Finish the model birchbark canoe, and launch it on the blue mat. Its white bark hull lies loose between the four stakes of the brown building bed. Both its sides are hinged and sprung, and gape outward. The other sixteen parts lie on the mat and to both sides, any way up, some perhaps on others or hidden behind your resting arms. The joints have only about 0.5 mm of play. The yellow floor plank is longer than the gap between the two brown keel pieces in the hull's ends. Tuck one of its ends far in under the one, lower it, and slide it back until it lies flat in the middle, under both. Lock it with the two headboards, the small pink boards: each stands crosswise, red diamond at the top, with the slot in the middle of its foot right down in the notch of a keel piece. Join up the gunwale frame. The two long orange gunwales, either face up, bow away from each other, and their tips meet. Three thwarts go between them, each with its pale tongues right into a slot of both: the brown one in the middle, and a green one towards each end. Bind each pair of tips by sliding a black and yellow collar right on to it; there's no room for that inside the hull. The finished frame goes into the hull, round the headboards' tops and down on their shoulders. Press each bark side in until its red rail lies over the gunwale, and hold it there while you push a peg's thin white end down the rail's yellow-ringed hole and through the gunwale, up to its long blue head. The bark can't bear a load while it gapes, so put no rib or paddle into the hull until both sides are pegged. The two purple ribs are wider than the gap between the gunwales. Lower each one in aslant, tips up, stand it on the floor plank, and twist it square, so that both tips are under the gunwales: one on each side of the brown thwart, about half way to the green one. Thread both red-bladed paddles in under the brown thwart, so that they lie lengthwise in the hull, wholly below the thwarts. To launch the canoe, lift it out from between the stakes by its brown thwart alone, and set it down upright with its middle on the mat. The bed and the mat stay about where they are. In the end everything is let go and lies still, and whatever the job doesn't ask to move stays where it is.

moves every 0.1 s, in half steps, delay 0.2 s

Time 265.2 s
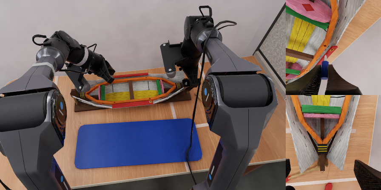C555 R535640366499600510489490599099 L472636372544583534440499580010

R498528500
R498520500498500500486
R498512500498500500486
R498510500500500500480
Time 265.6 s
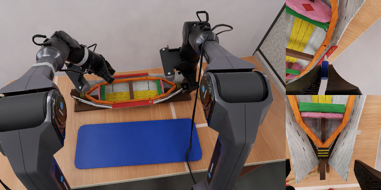C555 R535644366499600507489493599099 L472636372544583534440499580010

R498512500500500500486
R498512500500500500481
R498514500500500500487
R498516500500500500482
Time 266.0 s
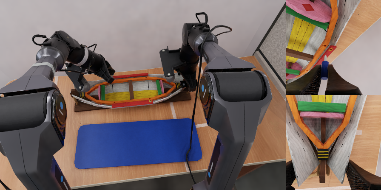C555 R535646366499600506489493599069 L472636372544583534440499580010

R498516500500500500487
R498516500500500500483
R498514500500500500488
R498512500500500500487
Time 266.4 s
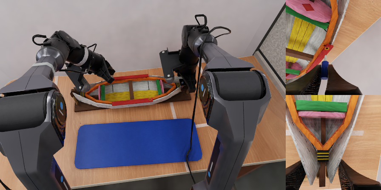C555 R535647366499600506489494599045 L472636372544583534440499580010

R498506500502500500492
R498506500
R498504500
R498504500
